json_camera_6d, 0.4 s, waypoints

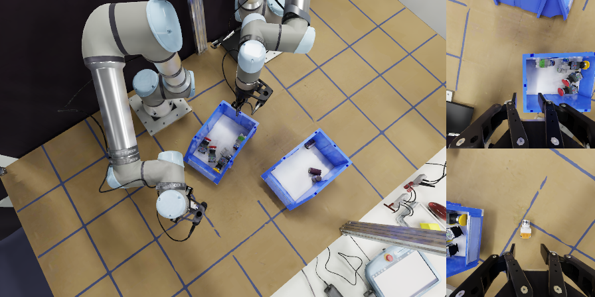R -157 230 893, -3 24 97, -41 88 -24, 57. L 79 -184 904, 0 27 96, -57 79 -22, 47. Camera 1048, 0 -26 -96
{"right": {"position": [-0.157, 0.230, 0.893], "rotation": [0.913, 0.401, -0.072, -0.406, 0.883, -0.236], "gripper": 0.057}, "left": {"position": [0.079, -0.184, 0.904], "rotation": [0.820, 0.552, -0.151, -0.572, 0.790, -0.219], "gripper": 0.047}}

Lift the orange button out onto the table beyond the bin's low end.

{"right": {"position": [-0.157, 0.231, 0.893], "rotation": [0.913, 0.400, -0.074, -0.406, 0.882, -0.239], "gripper": 0.057}, "left": {"position": [0.079, -0.183, 0.908], "rotation": [0.820, 0.553, -0.150, -0.573, 0.791, -0.216], "gripper": 0.048}}
